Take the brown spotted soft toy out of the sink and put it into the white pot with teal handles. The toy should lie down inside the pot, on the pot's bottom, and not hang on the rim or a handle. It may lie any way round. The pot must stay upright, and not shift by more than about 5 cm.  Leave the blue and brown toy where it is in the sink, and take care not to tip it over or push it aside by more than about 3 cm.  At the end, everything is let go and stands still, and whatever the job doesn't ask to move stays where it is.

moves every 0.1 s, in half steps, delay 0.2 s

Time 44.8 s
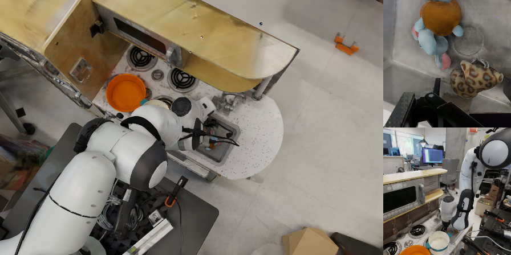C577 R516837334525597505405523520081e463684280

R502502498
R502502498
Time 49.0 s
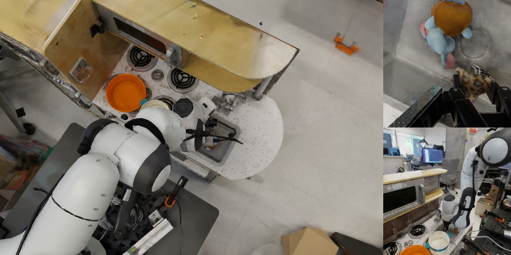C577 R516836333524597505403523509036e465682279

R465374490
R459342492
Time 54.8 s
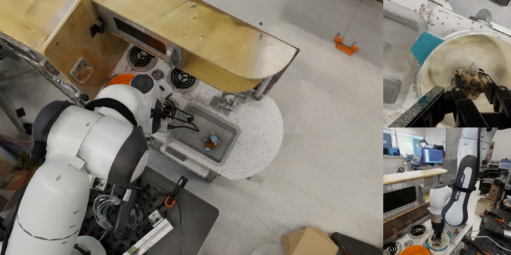C577 R466812338500600499401500511032e456651280

R500504496500498500528
R500504498500498500521
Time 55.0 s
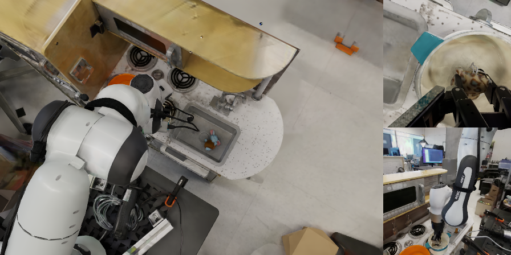C577 R466812338500600499401500511039e456652280

R500486498500498500511
R498470496
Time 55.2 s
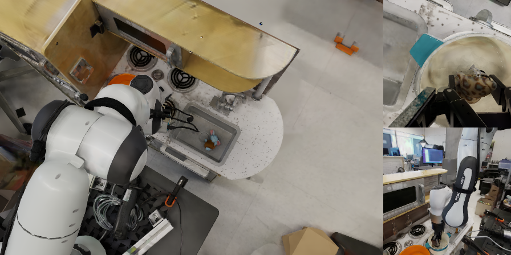C577 R466814337500600499401500511059e455652281

R498436496
R497406494
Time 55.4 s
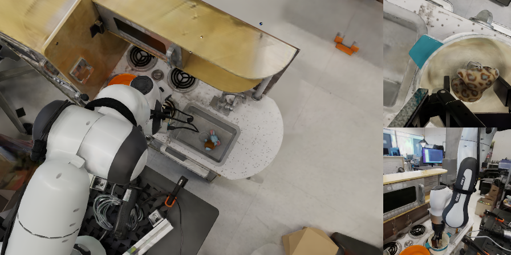C577 R466814338500600499401500510060e455652281

R495368487
R490342477
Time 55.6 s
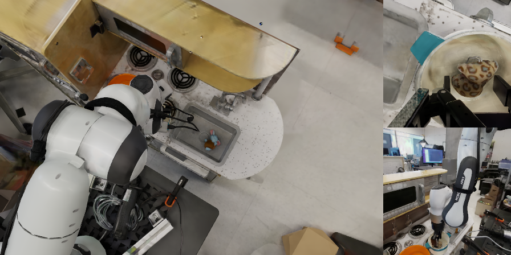C577 R467811339501600501401501510059e455650280

R482344462496500504500
R477358447494500503500
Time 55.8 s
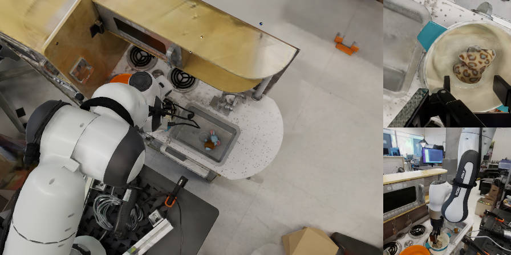C577 R467803341502600503401501510059e455644278

R472390439492500503500
R470420437492500503500
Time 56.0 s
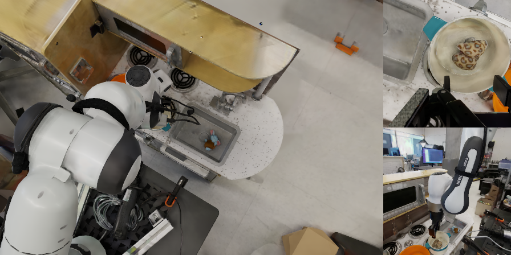C577 R467793341502600503401501511059e454637274

R473448445491500505500
R478464456491500505500
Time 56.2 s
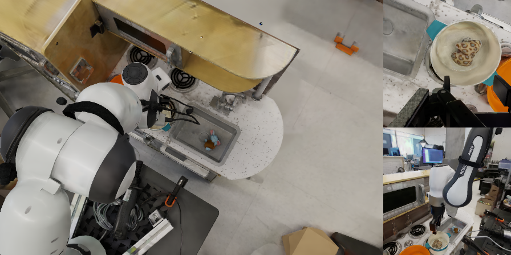C577 R466787339502600503401502510059e453631271

R484474464493500505500
R487478469494500503500
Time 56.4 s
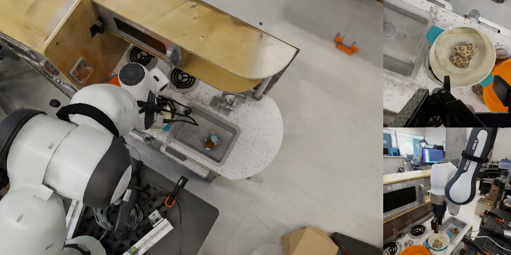C577 R465786337502600503401502510059e452629270

R487478471494500503500
R487478475494500503500
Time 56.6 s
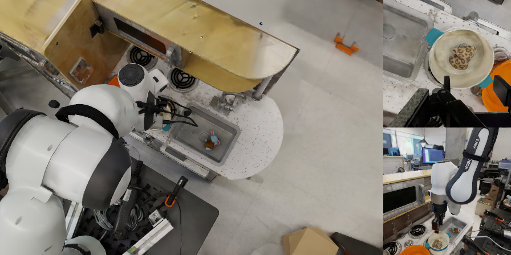C577 R465786337502600502401501510059e452629269

R488478477494500503500
R493482485
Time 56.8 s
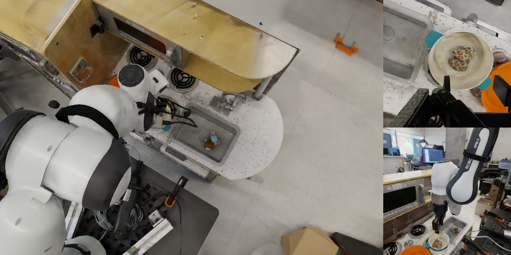C577 R464785335501600501401501510059e452628269

R497488490
R500496496
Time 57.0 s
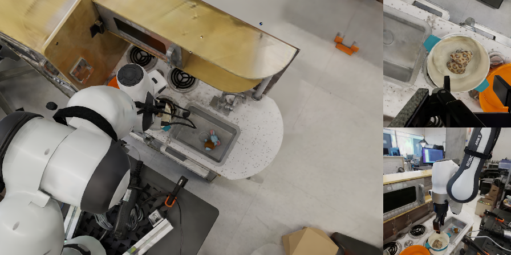C577 R464783334500600500401500511059e452626268

hold
R500506502
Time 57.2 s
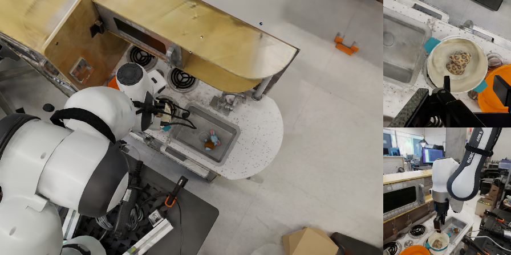C577 R464782333500600499401500510059e452625267

R500506504
R500506504
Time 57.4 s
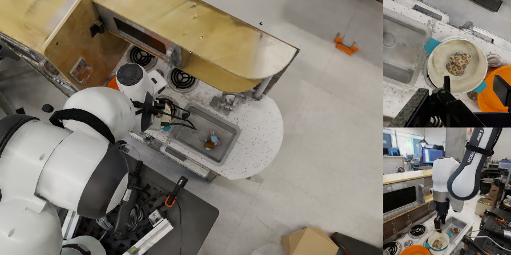C577 R464782333500600499401500510059e452625267

R500506504
R500506504
R502506504
R502506504
R501506506
R501504506
R501504508
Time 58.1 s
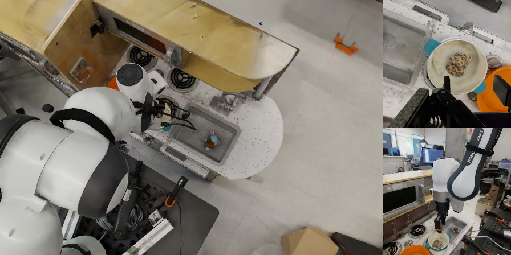C577 R463783332500600499401500510059e452625267

R501502508
R501502506
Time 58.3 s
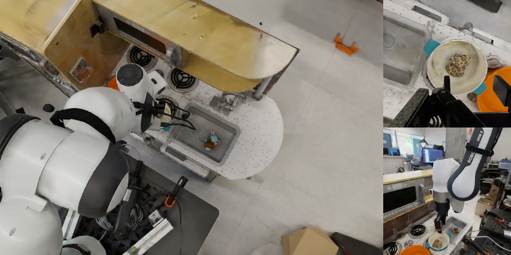C577 R463783333500600499401500510059e452626267

R502500504
hold
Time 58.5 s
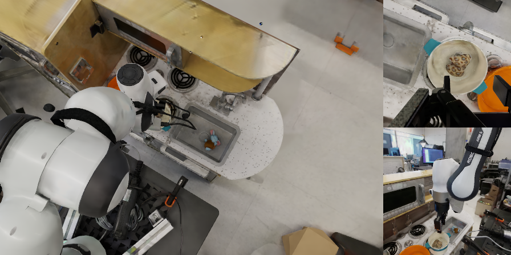C577 R464783333500600499401500510059e452626267

hold
hold
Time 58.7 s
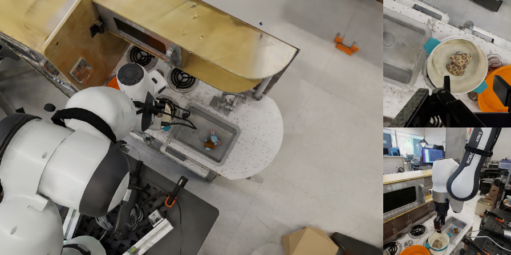C577 R464783333500600499401500510059e452626267

hold
hold
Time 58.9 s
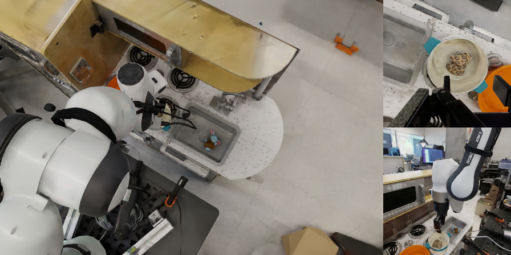C577 R464783333500600499401500510059e452626267

hold
hold
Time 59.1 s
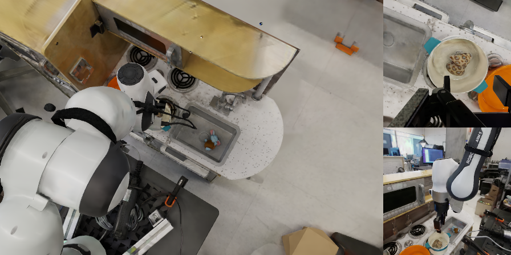C577 R464783333500600499401500510059e452626267

hold
hold
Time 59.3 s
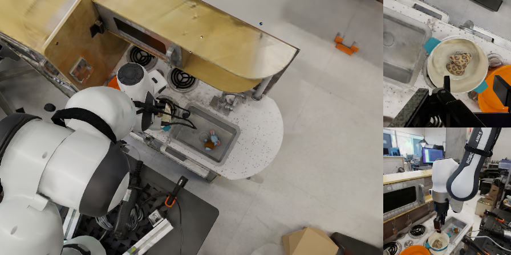C577 R464783333500600499401500510059e452626267

hold
hold
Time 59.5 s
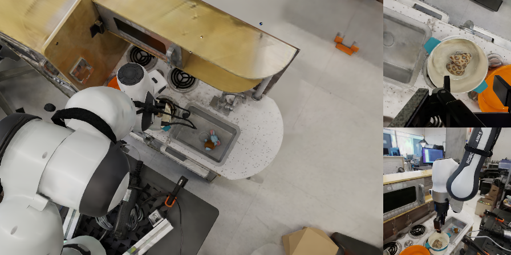C577 R464783333500600499401500510059e452626267

hold
hold
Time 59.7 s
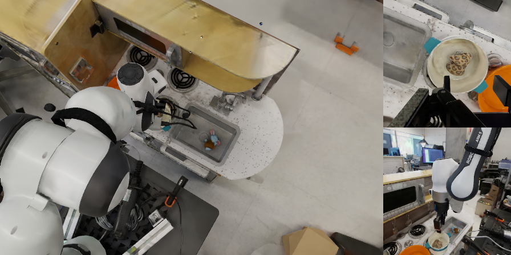C577 R464783333500600499401500510059e452626267

hold
hold
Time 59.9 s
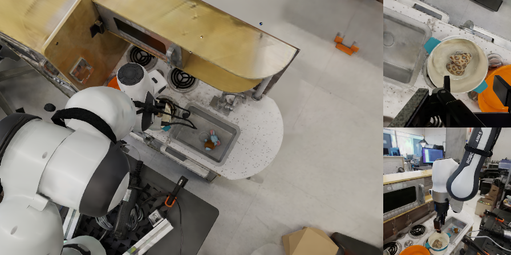C577 R464783333500600499401500510059e452626267

done
